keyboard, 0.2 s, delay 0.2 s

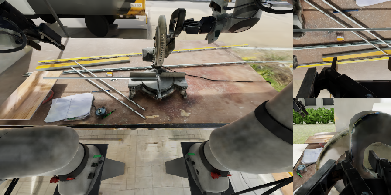R 182 199 631, -99 9 5, 5 -2 100, 38. L -375 201 385, -2 87 50, -100 -1 -3, 88. Camera 611, 1 81 59, 100 -1 0

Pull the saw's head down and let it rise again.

R> z20
